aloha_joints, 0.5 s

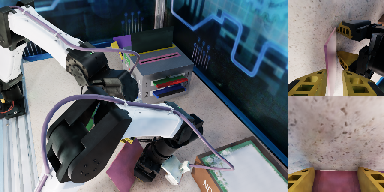R joints 14 124 90 -64 -19 62, 345 -159 14, -23 29 -93, -76 -65 -2, 55. L joints -54 123 106 -47 -1 -95, 306 -116 107, 27 -34 -90, 58 -68 44, 18. Camera 160 -514 658, 32 67 -67, 91 -41 3
[-0.944, 2.140, 1.843, -0.820, -0.019, -1.650, 0.19, 0.240, 2.170, 1.567, -1.122, -0.337, 1.085, 0.59]

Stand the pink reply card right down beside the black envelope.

[-0.945, 2.143, 1.820, -0.821, -0.022, -1.650, 0.19, 0.265, 2.193, 1.571, -1.118, -0.324, 1.086, 0.58]
